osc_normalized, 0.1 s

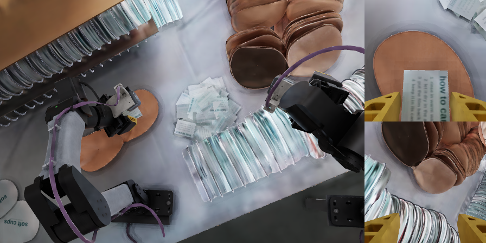R 249 -120 254, 66 6 -75, 71 -39 59, 49. L 249 339 79, 28 -40 -87, -83 -55 -1, 42. Camera 39 21 932, 21 18 -96, 4 -98 -18

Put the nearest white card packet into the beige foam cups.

[0.000, 0.000, 0.000, 0.000, 0.000, 0.000, -0.07, 0.006, -0.006, -0.047, 0.000, 0.000, 0.000, 0.19]
